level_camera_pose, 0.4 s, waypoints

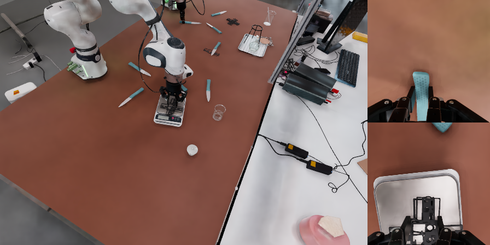R 4 795 706, 0 100 0, 97 0 -23, 44. L 64 831 1652, 19 97 14, 4 -15 99, 23. Camera 848, 6 81 59, 100 -8 0
R501699427500600500597500477044 L516708663519597514504485599023

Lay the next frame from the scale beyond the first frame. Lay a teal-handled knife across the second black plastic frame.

R503690439500600501599500486004 L518701656517597516485486598000
